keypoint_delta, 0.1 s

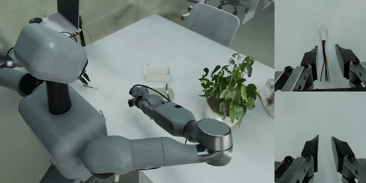R -36 924 824, -33 67 66, 90 0 44, 21. L -312 951 1003, 54 82 -19, -34 1 -94, 25. Camera 999, 0 72 70, 100 0 0

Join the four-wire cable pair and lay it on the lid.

R468499488488498492493498501 L500500500498500496501500504
